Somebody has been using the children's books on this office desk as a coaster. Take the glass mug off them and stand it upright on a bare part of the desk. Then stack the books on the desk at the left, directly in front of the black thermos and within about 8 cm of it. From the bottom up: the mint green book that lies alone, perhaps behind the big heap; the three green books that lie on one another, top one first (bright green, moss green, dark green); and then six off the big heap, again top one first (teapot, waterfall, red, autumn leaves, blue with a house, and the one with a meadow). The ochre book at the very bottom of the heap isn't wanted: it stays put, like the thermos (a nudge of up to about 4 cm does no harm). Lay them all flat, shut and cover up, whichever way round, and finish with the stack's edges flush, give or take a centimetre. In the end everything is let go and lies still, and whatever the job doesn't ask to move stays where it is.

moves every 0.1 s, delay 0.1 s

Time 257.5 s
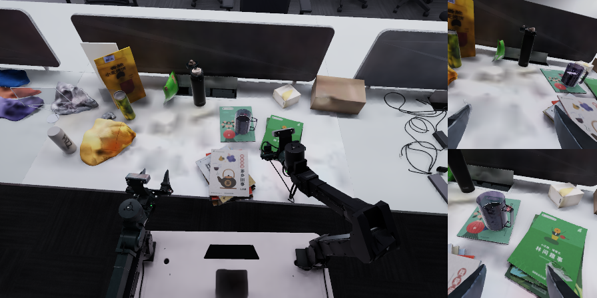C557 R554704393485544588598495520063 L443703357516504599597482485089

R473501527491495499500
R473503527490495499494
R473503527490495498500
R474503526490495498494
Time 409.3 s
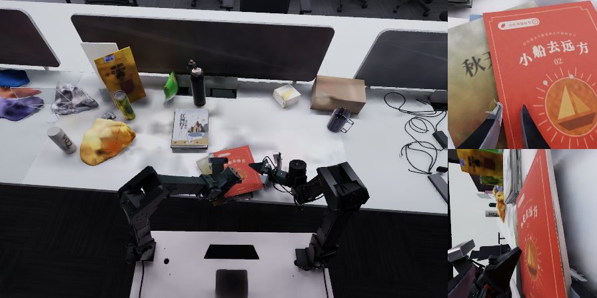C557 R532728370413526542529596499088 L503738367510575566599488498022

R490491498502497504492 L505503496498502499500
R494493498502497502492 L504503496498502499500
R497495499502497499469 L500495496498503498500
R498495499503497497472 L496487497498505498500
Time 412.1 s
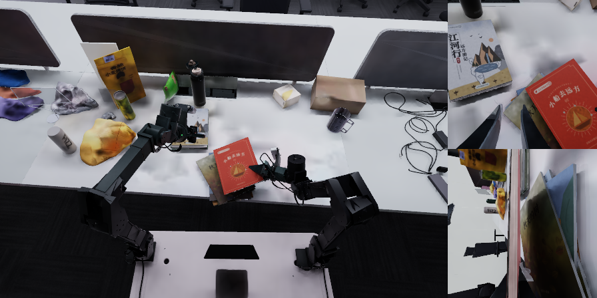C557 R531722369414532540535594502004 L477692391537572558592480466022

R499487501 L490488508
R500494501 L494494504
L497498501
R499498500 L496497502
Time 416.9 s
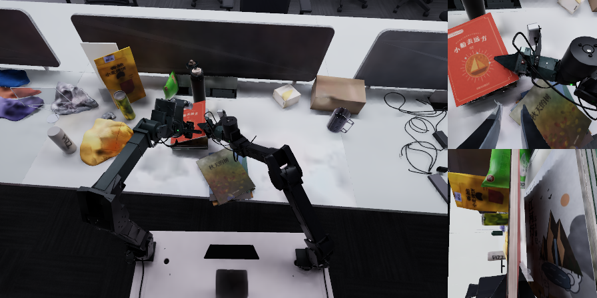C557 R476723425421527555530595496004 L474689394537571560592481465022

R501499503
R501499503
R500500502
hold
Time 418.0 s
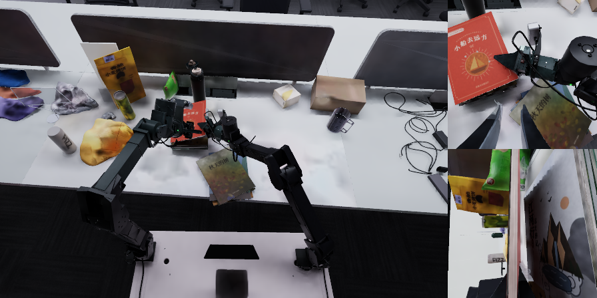C557 R476723425422527557530595496004 L474689394537571560592481465022

R499507498
R500506500
R501505500
R501503500501501500508
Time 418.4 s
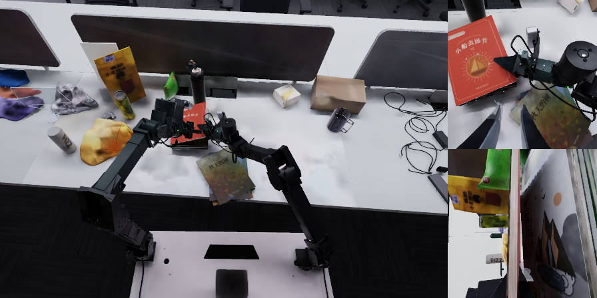C557 R476726425422527557530595495004 L474689394537571560592481465022

hold
R500500501501501498514
R500499500501500496513
R500499500501500493535
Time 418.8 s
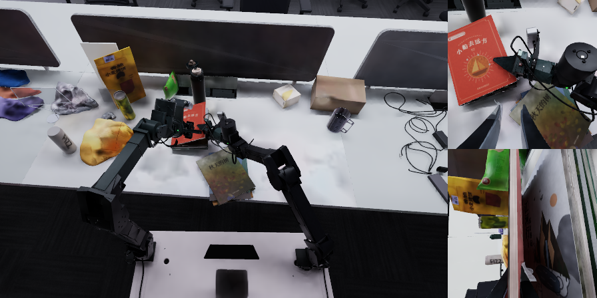C557 R476725425423527558531595496016 L474689394537571560592481465022

R499500499500500491528
R499497499500500489540
R499495499501499489530
R500496499501499489533
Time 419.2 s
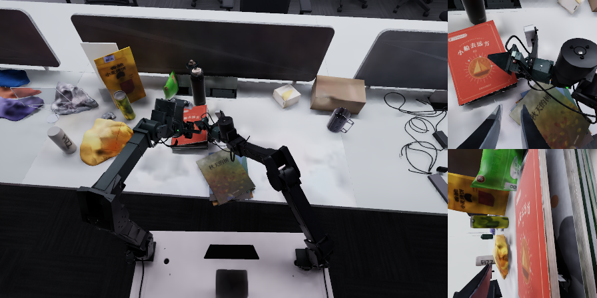C557 R474725425426535557541591497068 L474689394537571560592481465022

R502500499500500489519
R505502499500501490510
R507501499500501492500
R514500500500500493500
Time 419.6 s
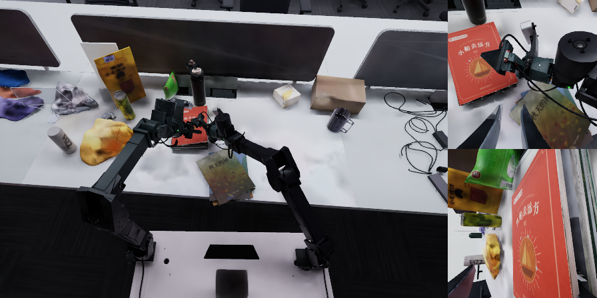C557 R475725425429542557550587498088 L474689394537571560592481465022

R520500500500500493500
R523500501500500495500
R522502500499500496500
R516501499499500497500
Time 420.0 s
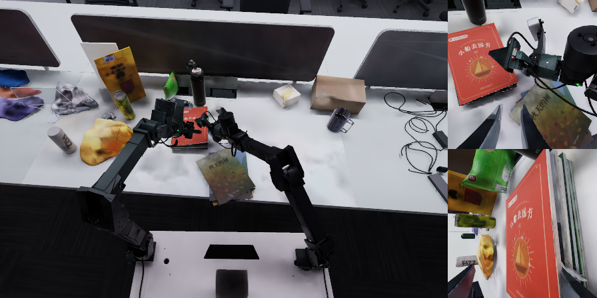C557 R482725425432546558555584498088 L474689394537571560592481465022

R515493498
R516487496
R513492497
R508500498
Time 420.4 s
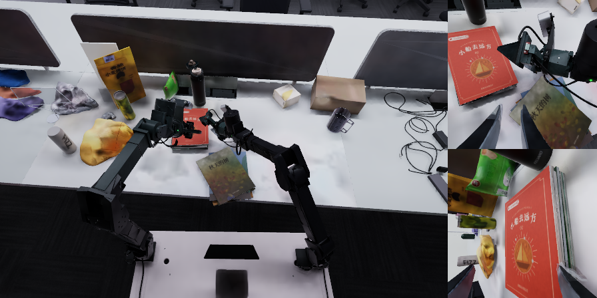C557 R486719426432544559554584499088 L474689394537571560592481465022

R504508496497499498500
R502508495497499498500
R502505497
R501502499
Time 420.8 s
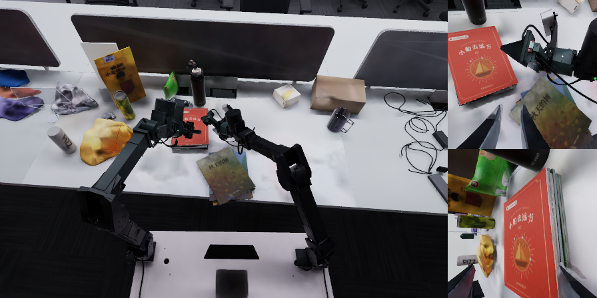C557 R487721425433547557556583498088 L474689394537571560592481465022

hold
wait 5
R504499497500499500500 L502504497500499501500
R507497493500498500500 L503508495500497501500
R514495485500494500500 L506516488499494501500
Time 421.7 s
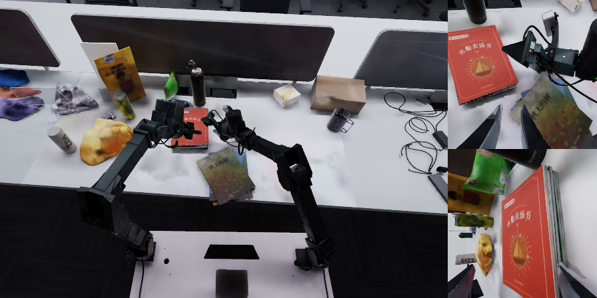C557 R488722423432548556556583497088 L474690392536572560592482466022

R520494480501492500500 L507521484499490500500
R524496476501491500500 L509525481499488500500
R525498474502490500500 L509525482500487500500
R524500473501489500500 L509525482500486501500
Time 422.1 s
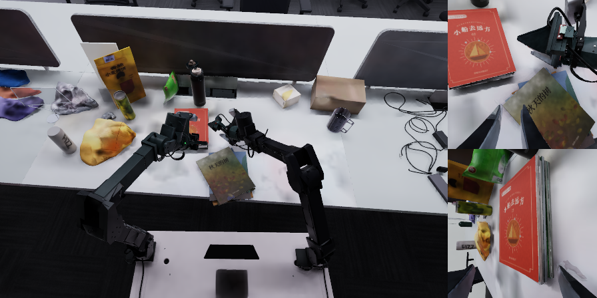C557 R497721414427549548557582502088 L478700385528573562596483477022

R523500473501489500500 L508525481500486501500
R524501472501489500500 L508526481500486501500
R524503472501489500500 L507526481500486500500
R524505472501489500500 L508526481500486500500
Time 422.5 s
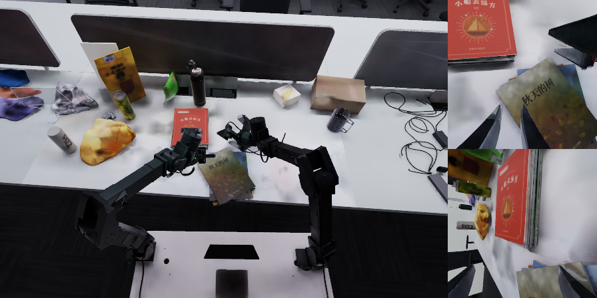C557 R507721403422549538556582509088 L482710376517575564598484492022

R524506472501489500500 L508527481500486501500
R524507471500489500500 L508528481500486501500
R524508470500488500500 L506529480499485501500
R524509470500488500500 L506527481499485501500
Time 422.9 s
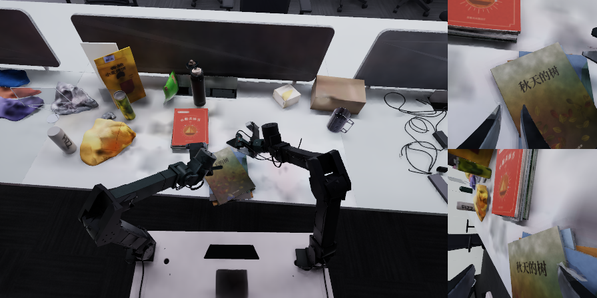C557 R517723392418549528555582517088 L486721368507576565599485507022

R522510473499489500500 L505525482500486501500
R515508480499492500500 L501519487500490502500
R511507483499494500500 L499516489500491502500
R510507485499494500500 L499514491500492503500
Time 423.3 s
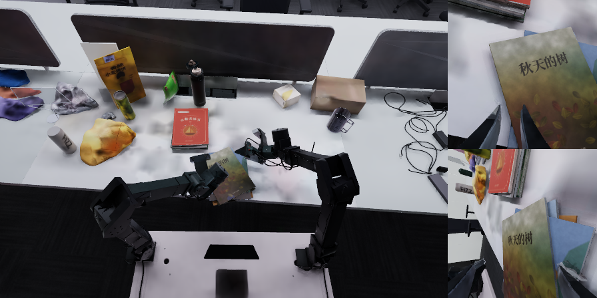C557 R523725385416550520554582522088 L489728363499576565597485519022

R510507486499494500500 L499514490500493503500
R508507488499495500500 L498510492500494503500
R506505489499496501500 L498507494500495502500
R503503492499497501500 L497505496500497503500
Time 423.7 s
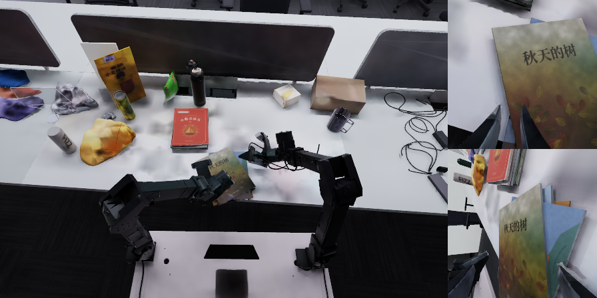C557 R527727381415550516553581525088 L490732359495577564596486525022

R503504493498497501500 L497505497501497503500
R503505493498497501500 L497505497501497503500
R504505492498497501500 L497506496500497503500
R505506491498497500500 L497506496500496503500
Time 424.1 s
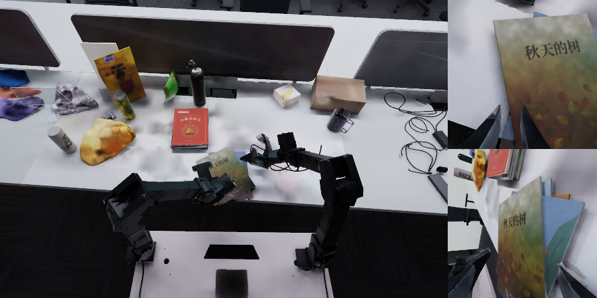C557 R528728379415550514552581526088 L490734358493577564595486527022

R503505493 L496505497500497503500
R501503495 L496502498501498503500
R499502497 L495501500501499503500
R499502497 L495501500501499503500
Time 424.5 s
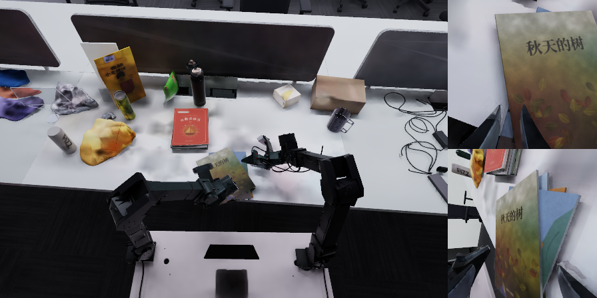C557 R529729378415551513552581527088 L491735357492577564595486529022

R499502497 L495501500500499503500
R499501497 L495501500500499503500
R499502497 L496500500
R500502498 L498500501
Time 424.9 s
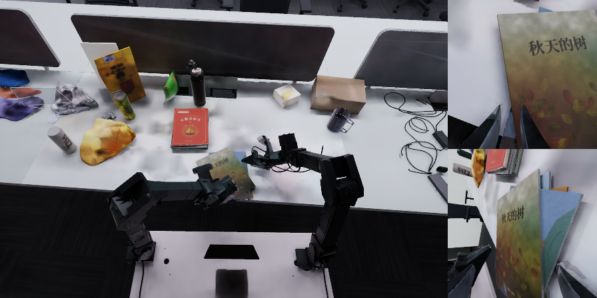C557 R529729378414550512552581527088 L490735357490577563595488530022

R500502499 L499500500
hold
hold
hold
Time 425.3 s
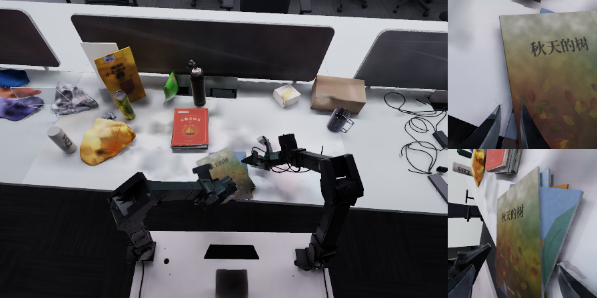C557 R529729378414550512551582526088 L489735357489576564595488530022

hold
R500503499 L501502500
R501506499 L502505500
R501509499 L502508500
R500510500 L502509499
R500508501 L501509499
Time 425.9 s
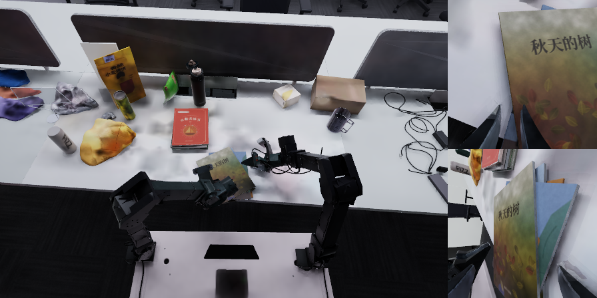C557 R529732377414550511552582525088 L490738357489577563595489530022

R500506501 L501509500
R500503501 L504506502
L506504502
L510504503
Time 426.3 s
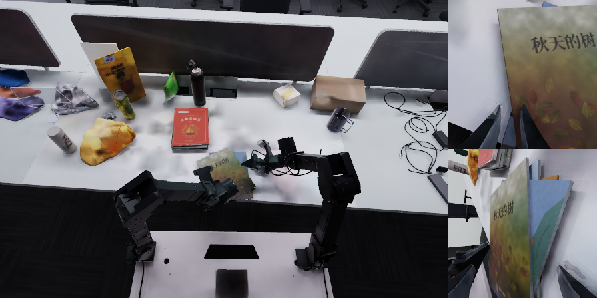C557 R529734377414550511552582525088 L490739358488575565594488531022

L514503504
L518504506
L521504507
L522504507498502498500
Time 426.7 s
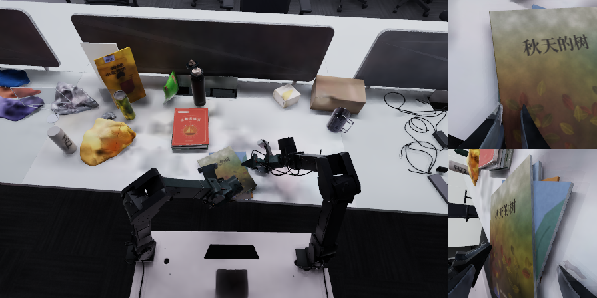C557 R529734377414550512551582526088 L495739361487575565594489531022

L521504505498502498500
L518504504498502498500
L517504502497502498500
L514504501497501498500
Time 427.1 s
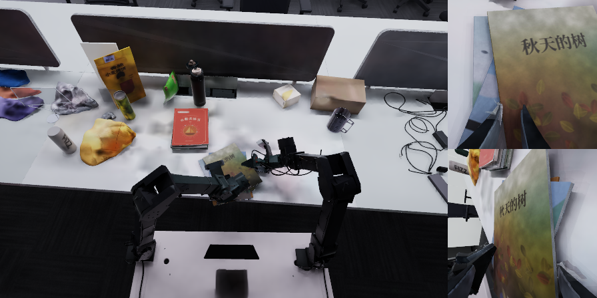C557 R529734377414550512551582526088 L501739364488574566594488531022

L513504501497501499500
L511504500497501499500
L510504499498502498500
R499497500499500503500 L509504498498502497500
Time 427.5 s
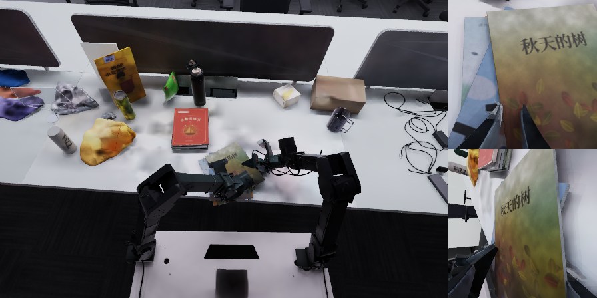C557 R530734377415551512552581526088 L503739365486574565595491531022

R500495500498500505500 L509504498498502496500
R503489501494500511500 L510504499498502496500
R504483502491500516500 L510504499497501496500
R502483502491500517500 L509504498497501497500
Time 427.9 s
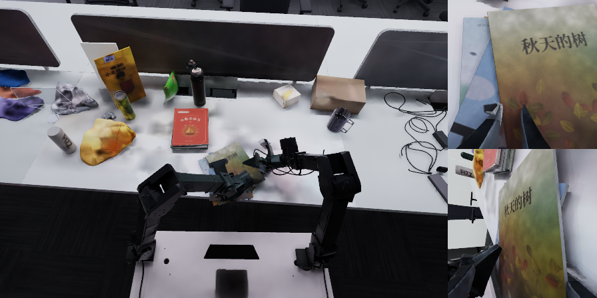C557 R531732378410543511544588520088 L504739366487574566595490531022

R498483501493499515500 L507504497497502497500
R493486498495498512500 L506505497497502497500
R489488495496498510500 L506505497497502497500
R489490495497498508500 L506505497497502497500
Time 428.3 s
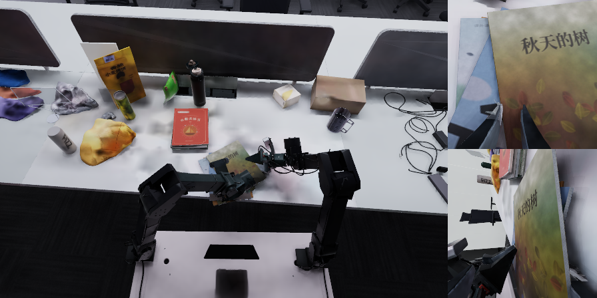C557 R531729379406531510532594513088 L504739366487574566594489531022

R489491495498498506500 L506505496497502497500
R494493496499498504483 L505504496497502497500
R496494497500498502483 L504502496497503498500
R498495498501498500461 L497489498497507498500
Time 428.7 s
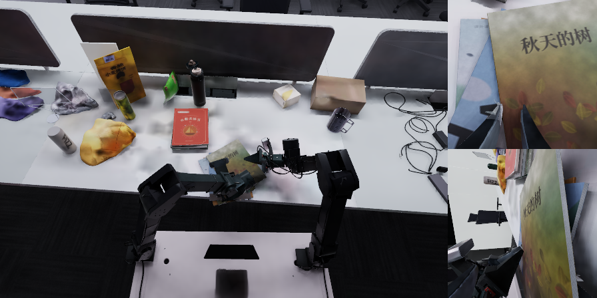C557 R529728378405528509529595512073 L504738366487574566595489531022

R499496498502498499469 L491478501498510497500
R500496499502498498460 L485468508500512498500
R500496501502499498469 L484466514502512499500
R501496502502500498481 L483467515502513500500
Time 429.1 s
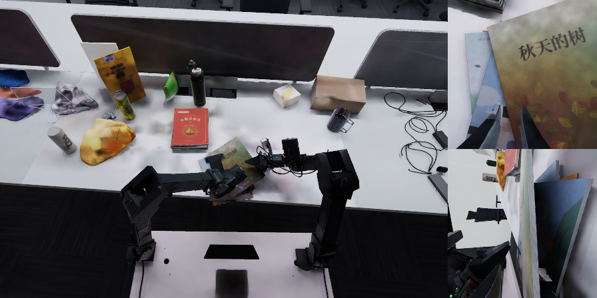C557 R529728377405530507530594513019 L499729368498576565597486519022

R501497502502501498495 L489477510501510500500
R501497503502501499485 L489478511501510500500
R501497503502501499486 L486476513501511500500
R501497503 L482469517502512499500
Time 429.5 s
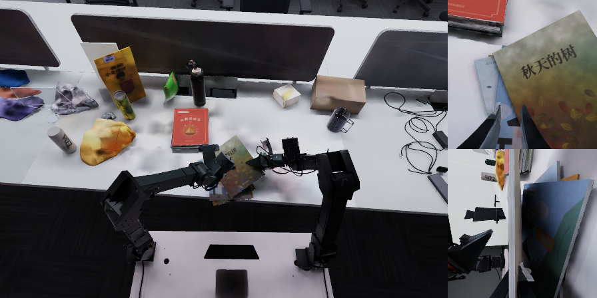C557 R529728377405531507532594514004 L494720373506575566599485507022

R501497502 L489477512502510499500
R500498501 L490478512501510500500
R500498501 L488474515501511499500
R500497501 L483467519502512499500
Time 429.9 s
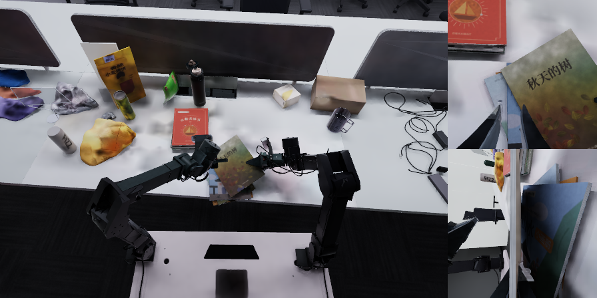C557 R529728378405531508532594514004 L488712378515575565599484496022

R500498501 L489476512502510500500
R500495500 L490478511501511500500
R500493499 L487476514501512499500
R500492500 L484470518502512499500
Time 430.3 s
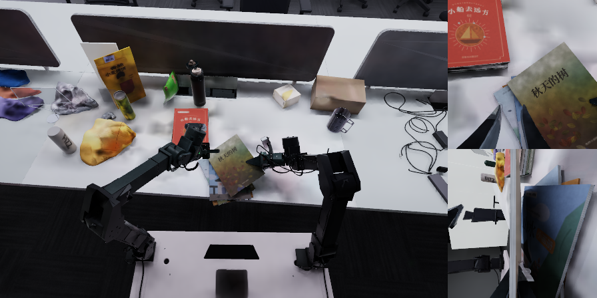C557 R529726378405531509532593515004 L482703384523574563597483485022

R500494500 L490476512502510499500
R500485499 L488474514502512499500
R500474499 L482469520501515499500
R500473500 L485473518502512499500
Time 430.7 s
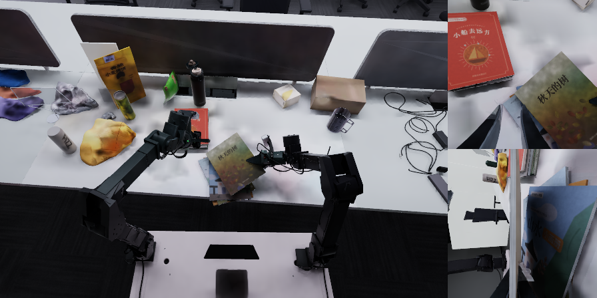C557 R529720378405531509532593515004 L476692391532572562594481473022

R500482499 L493485508501509500500
R500494498 L501496500500506500500
R500498499 L501496500501503500500
L502497501
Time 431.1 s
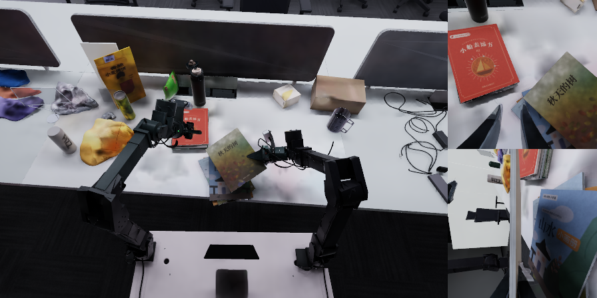C557 R529716378405531509532593515004 L473689394536572560593482467022

L502496500
L502496501
L502496501
L502497500
hold
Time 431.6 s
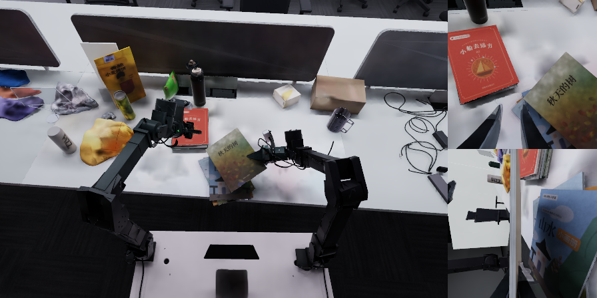C557 R529716378405531509532593515004 L474689394536572560592482466022

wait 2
R496500503
R493499506500501500496
R484500513500504500496
R478501520499506500496
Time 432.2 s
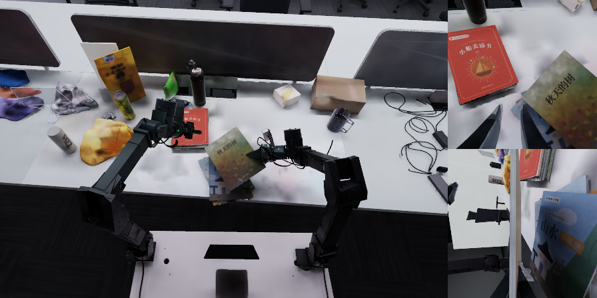C557 R526715380405531509532594514004 L474689394536572560592482465022

R474502527499508501496
R473502529499509501496
R473503529500509501496
R473502529500509501496
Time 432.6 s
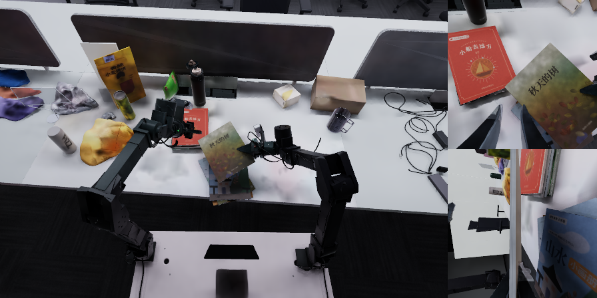C557 R516716389406530516532594511004 L474689394537571560592482465022

R473502530500510501496
R472502530500510501496
R472502530500510501496
R473503530500510502496
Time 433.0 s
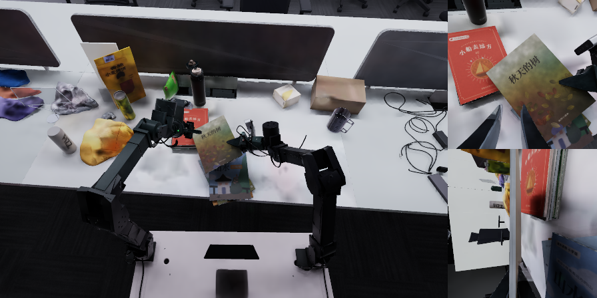C557 R506717398407529524531595507004 L474689394537571560592482465022

R473502530500511502496
R473501530501511502496
R473500531501510502496
R473500531501510502496
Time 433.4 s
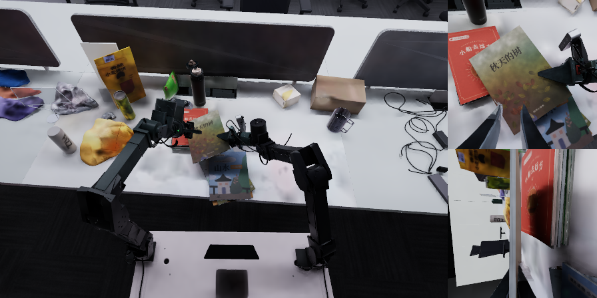C557 R495718408410528533530595503004 L474689394537571560592482465022

R474502531501511501496
R474503529501511501496
R484502520501508501496
R487503518501507501496
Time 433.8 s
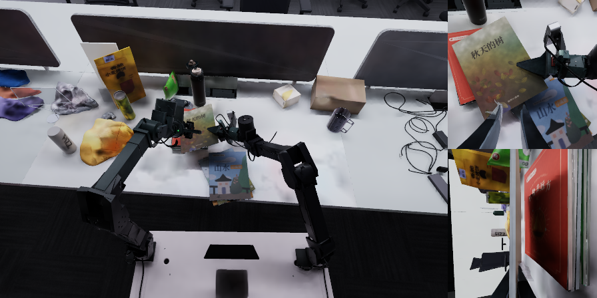C557 R486720416412527540529596501004 L474689394537571560592482465022

R486502519501507501496
R485502520501508501496
R489502513501506501496
R492501512501506501496
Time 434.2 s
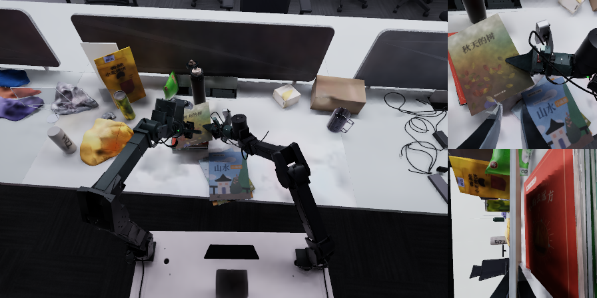C557 R481721421414526544529596499004 L474689394537571560592482465022

R494500513501506501496
R494500513501506501496
R494500510501505501496
R494500510501505501496
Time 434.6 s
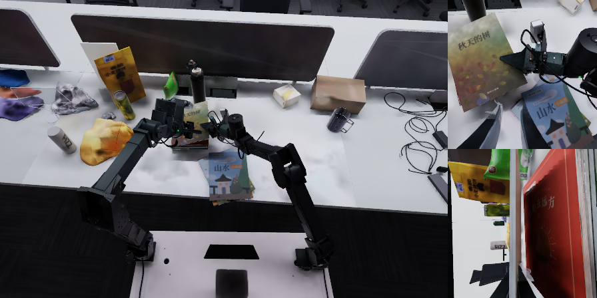C557 R479722424415526547528596498004 L474689394537571560592482465022

R494499510502505501496
R496499509502504501496
R497499508502504501496
R499498507502504501496
